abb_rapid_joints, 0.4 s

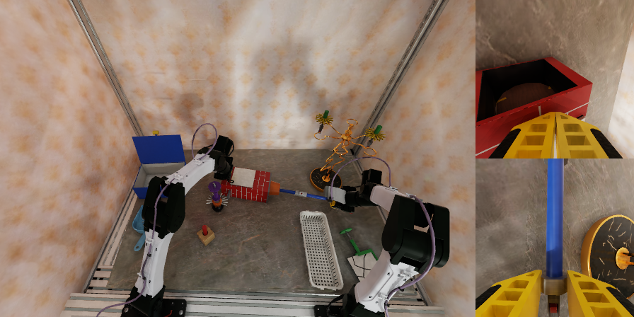R joints -19 108 66 -27 -31 -98, 407 -358 58, 46 37 -81, 89 -18 42, 22. L joints -18 129 111 -43 0 -100, 513 98 100, 45 -18 -88, 86 -16 48, 0. Camera -86 24 823, 69 3 -72, 4 -100 -1
T_ROB_R: MoveAbsJ [-19.3,107.7,66.0,-27.0,-30.6,-97.7], vmax, fine, tool0;
T_ROB_R: g_MoveTo 21.8;
T_ROB_L: MoveAbsJ [-18.3,129.3,110.7,-42.8,-0.2,-99.8], vmax, fine, tool0;
T_ROB_L: g_MoveTo 0.0;

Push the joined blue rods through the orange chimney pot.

T_ROB_R: MoveAbsJ [-17.1,106.1,64.4,-23.7,-27.5,-95.1], vmax, fine, tool0;
T_ROB_R: g_MoveTo 8.0;
T_ROB_L: MoveAbsJ [-18.5,131.7,110.5,-44.8,-0.3,-99.9], vmax, fine, tool0;
